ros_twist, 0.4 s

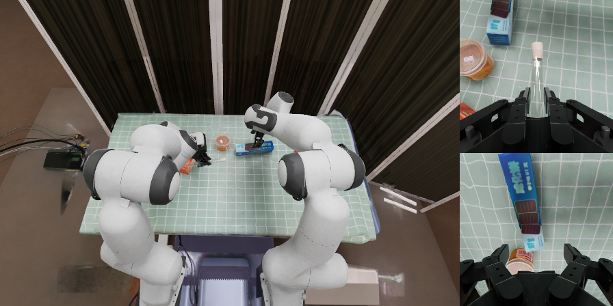R 607 -110 144, 1 30 -95, -100 -5 -3, 78. L 487 108 113, 8 -50 -86, -98 -19 2, 19. Camera -113 -8 1181, 52 1 -85, 6 -100 2

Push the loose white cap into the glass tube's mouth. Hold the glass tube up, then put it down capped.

right_twist: {linear: {x: 0.030, y: -0.028, z: -0.095}, angular: {x: 0.02, y: -0.01, z: 0.09}}
right_gripper: {position: 0.078}
left_twist: {linear: {x: -0.004, y: -0.035, z: -0.027}, angular: {x: 0.00, y: -0.01, z: 0.49}}
left_gripper: {position: 0.000}
